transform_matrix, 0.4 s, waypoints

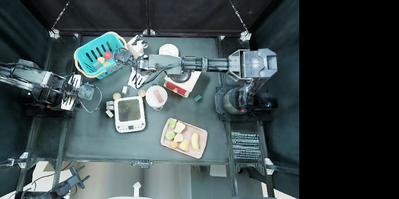R 65 55 174, 15 38 -91, -89 45 4, 54. L -32 283 151, -4 -25 -97, 99 -16 0, 63. Camera -234 -28 876, 27 2 -96, 2 -100 -1
right matrix: -0.426 -0.893 0.147 0.065 -0.809 0.449 0.379 0.055 -0.404 0.042 -0.914 0.174; gripper: 0.054
left matrix: 0.158 0.986 -0.044 -0.032 0.954 -0.164 -0.251 0.283 -0.255 -0.002 -0.967 0.151; gripper: 0.063

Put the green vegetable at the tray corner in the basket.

right matrix: -0.555 -0.831 0.034 -0.045 -0.829 0.556 0.053 -0.068 -0.063 0.002 -0.998 0.123; gripper: 0.059
left matrix: 0.158 0.987 -0.043 -0.031 0.954 -0.163 -0.252 0.283 -0.256 -0.001 -0.967 0.151
